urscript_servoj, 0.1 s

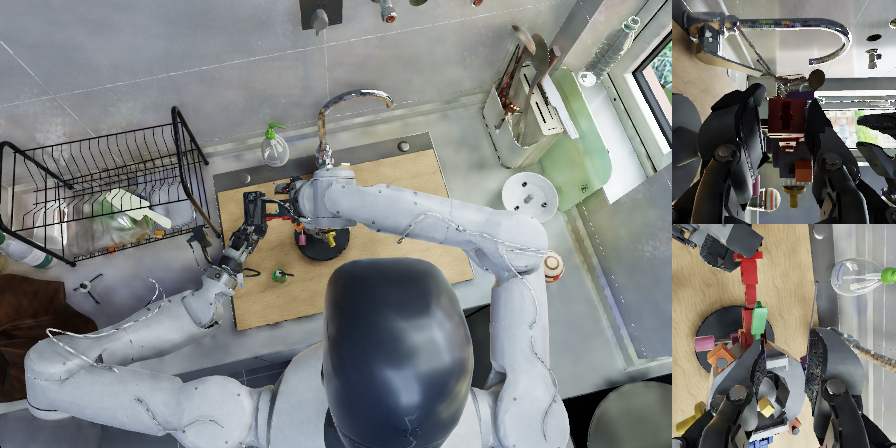R joints 17 -87 2 -82 -14 -13 64, 436 175 273, 31 47 -83, 92 5 38, 28. L joints -3 -10 47 -119 -56 -45 28, 423 255 184, 90 -43 0, 0 0 100, 25. Camera 50 48 1243, 32 1 -95, 1 -100 -1
servoj([0.2992, -1.5213, 0.0377, -1.4341, -0.2478, -0.2352, 1.1163]) # right
rq_move(197) # right
servoj([-0.0559, -0.1799, 0.8215, -2.0822, -0.9785, -0.7797, 0.4887]) # left
rq_move(202) # left

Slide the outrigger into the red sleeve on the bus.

rq_move(196) # right
servoj([-0.0544, -0.1896, 0.8206, -2.0852, -0.9745, -0.7773, 0.4985]) # left
rq_move(255) # left
